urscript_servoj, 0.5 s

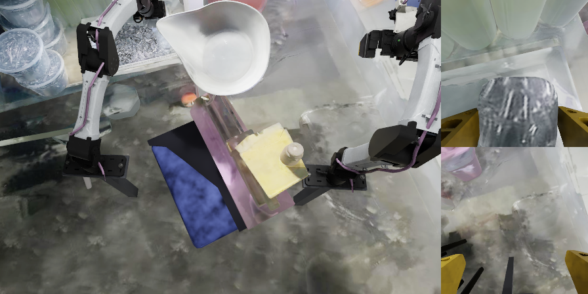R joints -13 78 97 -83 -6 -11, 279 -449 304, 45 -1 -89, -2 -100 0, 94. L joints -13 151 138 -45 -8 -18, 618 283 48, 54 2 -84, 11 -99 4, 68. Camera -262 -20 969, 34 1 -94, 5 -100 1
servoj([-0.2320, 1.3653, 1.6996, -1.4458, -0.1008, -0.1926]) # right
rq_move(0) # right
servoj([-0.2226, 2.6438, 2.4069, -0.7819, -0.1425, -0.3081]) # left
rq_move(72) # left

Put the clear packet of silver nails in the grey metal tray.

servoj([-0.2146, 2.6502, 2.4141, -0.7671, -0.1472, -0.3167]) # left
rq_move(183) # left
